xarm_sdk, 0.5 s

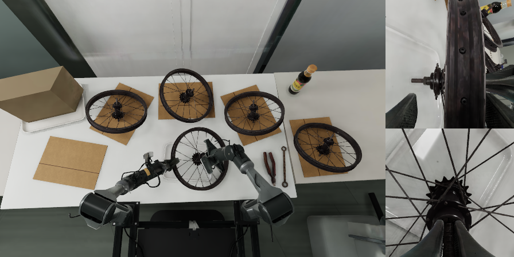R 238 -98 137, 12 43 -89, 84 44 32, 9. L 224 61 133, 46 -81 -36, -10 -45 89, 62. Camera 0 -10 1193, 34 -2 -94, -3 -100 1
right.set_servo_cartesian([238.2, -98.4, 137.0, 160.1, -17.9, 124.2])
right.set_gripper_position(80)
left.set_servo_cartesian([223.8, 60.7, 132.9, 111.8, -16.8, 23.2])
left.set_gripper_position(524)

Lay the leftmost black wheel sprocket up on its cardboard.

right.set_servo_cartesian([238.5, -98.5, 137.0, 160.2, -17.9, 124.2])
right.set_gripper_position(0)
left.set_servo_cartesian([228.0, 104.1, 164.5, 110.0, -19.1, 29.6])
left.set_gripper_position(378)
